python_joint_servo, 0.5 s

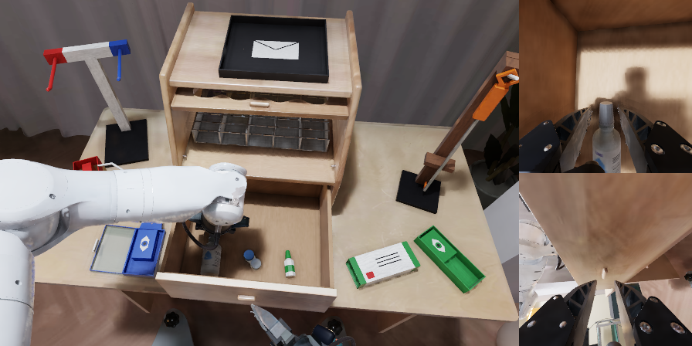R joints -129 -37 55 -122 105 -11 21, 228 -25 94, 71 68 -17, -12 -12 -99, 27. L joints 5 -67 24 -88 -157 16 71, 424 94 51, 14 21 -97, 2 -98 -20, 43. Camera 83 -40 821, 56 3 -83, 5 -100 0
right.servo_j([-2.253, -0.640, 0.954, -2.128, 1.836, -0.184, 0.361])
right.gripper.move(0.027)
left.servo_j([0.087, -1.177, 0.425, -1.540, -2.745, 0.287, 1.242])
left.gripper.move(0.043)

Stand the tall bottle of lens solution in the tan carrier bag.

right.gripper.move(0.028)
left.servo_j([0.107, -1.187, 0.434, -1.520, -2.731, 0.279, 1.228])
left.gripper.move(0.000)
